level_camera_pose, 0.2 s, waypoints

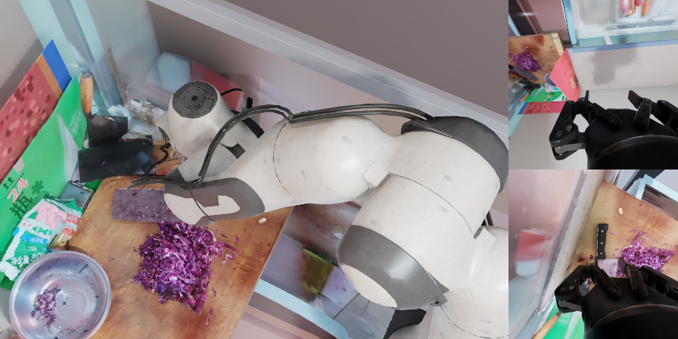R -95 1159 489, -1 100 1, -4 1 -100, 51. L -255 851 -179, -45 87 21, -47 -3 -88, 88. Camera 1250, 0 91 41, 100 0 0
R476790372499600501496501400051 L436713205455587521453497412088

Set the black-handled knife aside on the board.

R474792374499600500498500400050
